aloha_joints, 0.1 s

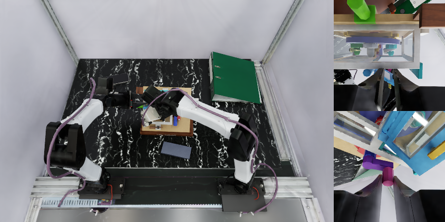R joints 57 110 102 -62 29 -68, 320 -15 208, 57 -2 -82, 71 51 48, 18. L joints -7 89 56 -20 43 -95, 345 125 181, 37 -73 -58, 82 -3 57, 16. Camera -178 10 968, 51 1 -86, 0 -100 -1
[-0.116, 1.551, 0.983, -0.346, 0.746, -1.654, 0.18, 0.989, 1.914, 1.772, -1.087, 0.504, -1.193, 0.20]

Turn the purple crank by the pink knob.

[-0.116, 1.551, 0.983, -0.346, 0.746, -1.654, 0.18, 0.971, 1.918, 1.792, -1.097, 0.495, -1.030, 0.03]
